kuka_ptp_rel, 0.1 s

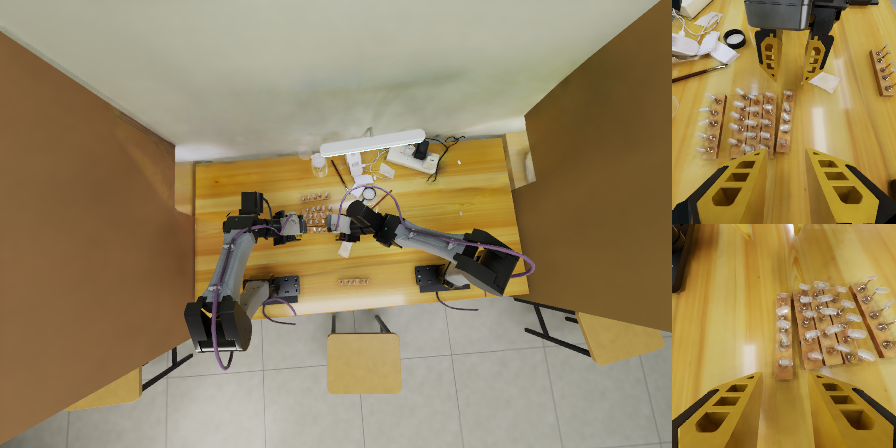R joints 56 100 49 1 -19 -21, 187 63 50, 7 69 -72, 99 -11 -1, 35. L joints -2 74 40 -52 46 84, 191 182 95, 1 -72 -69, -100 -3 1, 30. Camera 86 73 893, 14 -1 -99, -8 -100 0

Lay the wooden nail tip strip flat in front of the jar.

R: PTP_REL {A1 0.12, A2 0.87, A3 -0.91, A4 1.82, A5 0.04, A6 0.04}
R: GRIP(33.8)
L: GRIP(30.5)
